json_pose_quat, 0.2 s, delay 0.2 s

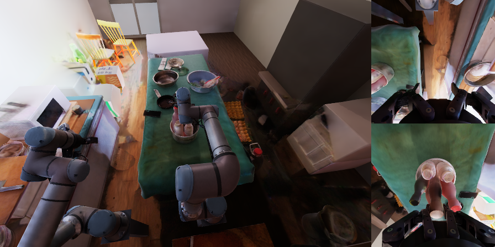R 629 -218 331, 49 -11 -87, 21 98 0, 39. L 371 368 399, 46 0 -89, -3 100 -1, 87. Camera -129 -112 1110, 62 -9 -78, -14 -99 0
{"right": {"position": [0.629, -0.218, 0.331], "rotation": [0.258, 0.102, 0.960, -0.027], "gripper": 0.039}, "left": {"position": [0.371, 0.368, 0.399], "rotation": [0.236, -0.014, 0.972, -0.003], "gripper": 0.087}}

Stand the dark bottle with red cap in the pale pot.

{"right": {"position": [0.629, -0.217, 0.299], "rotation": [0.257, 0.102, 0.961, -0.027], "gripper": 0.000}, "left": {"gripper": 0.088}}
